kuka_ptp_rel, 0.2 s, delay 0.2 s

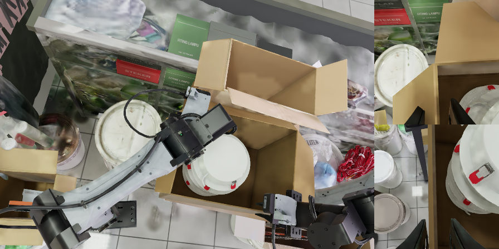R joints 109 49 63 -70 20 25, -12 -102 234, 15 60 -78, 98 -21 3, 22. L joints -58 79 80 -64 -24 -37, 227 75 230, 56 -14 -82, -26 -97 -1, 20. Camera -5 206 892, 31 -19 -93, -6 -98 18

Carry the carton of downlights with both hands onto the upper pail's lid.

R: PTP_REL {A1 0.22, A2 -0.10, A3 -0.17, A4 0.08, A5 0.22, A6 0.15}
R: GRIP(0.0)
L: PTP_REL {A1 -0.09, A2 -0.06, A3 -0.14, A4 0.09, A5 -0.06, A6 -0.09}
L: GRIP(0.0)
